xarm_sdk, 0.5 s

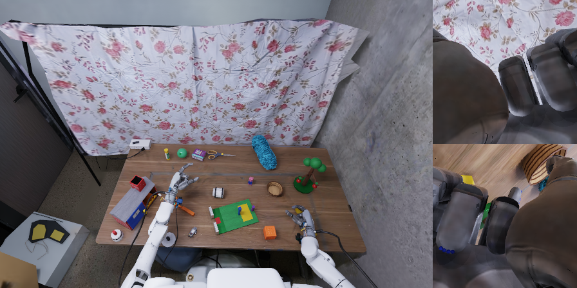R 463 -354 84, 57 54 -61, -49 83 28, 42, tips -60 -143 231, -59 -195 231, -26 -142 131, -7 -150 124, 12 -154 121. L 619 178 224, 34 -94 -1, 93 34 -17, 95, tips -65 113 226, -70 226 224, -20 146 129, -1 149 124, 18 153 119. Camera -65 66 1251, 66 -1 -75, 0 -100 0
right.set_servo_cartesian([462.9, -354.1, 84.3, 155.7, 47.6, -168.1])
right.set_gripper_position(368)
right.move_thumb(-59.8, -143.0, 230.8)
right.move_index(-58.7, -194.9, 231.1)
right.move_middle(-25.6, -142.5, 130.9)
right.move_ring(-6.9, -150.4, 123.7)
right.move_little(12.2, -154.4, 120.7)
left.set_servo_cartesian([618.6, 177.6, 223.6, -93.6, 80.4, -163.5])
left.set_gripper_position(850)
left.move_thumb(-65.5, 112.6, 226.4)
left.move_index(-69.6, 226.2, 223.6)
left.move_middle(-20.4, 145.7, 129.2)
left.move_ring(-1.1, 148.9, 123.6)
left.move_little(18.0, 153.4, 118.6)

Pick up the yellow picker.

right.set_servo_cartesian([402.1, -404.2, 63.9, 167.9, 39.5, -164.7])
right.set_gripper_position(367)
